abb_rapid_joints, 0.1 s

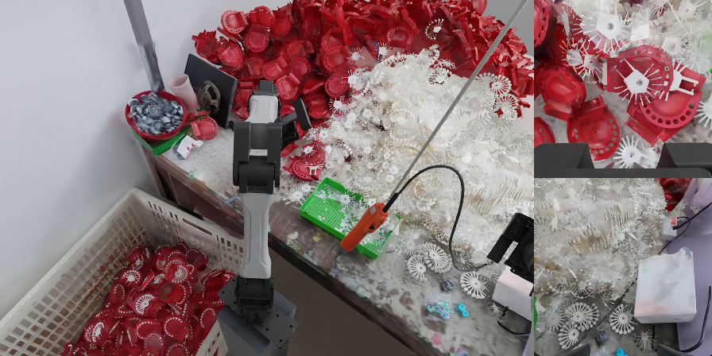R joints 1 74 71 -41 -1 -1, 340 -197 659, 72 2 -69, 3 -100 0, 74. L joints 35 122 101 -50 25 73, 409 452 512, 49 -17 -86, -62 -76 -20, 20. Camera -202 7 1302, 49 39 -78, 62 -78 0
T_ROB_R: MoveAbsJ [0.8,73.5,71.3,-41.1,-0.7,-0.9], vmax, fine, tool0;
T_ROB_R: g_MoveTo 74.0;
T_ROB_L: MoveAbsJ [35.5,121.7,100.9,-49.9,24.8,73.3], vmax, fine, tool0;
T_ROB_L: g_MoveTo 19.8;

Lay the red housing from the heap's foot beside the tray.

T_ROB_L: MoveAbsJ [35.1,123.5,99.6,-45.5,26.4,74.0], vmax, fine, tool0;
T_ROB_L: g_MoveTo 20.2;
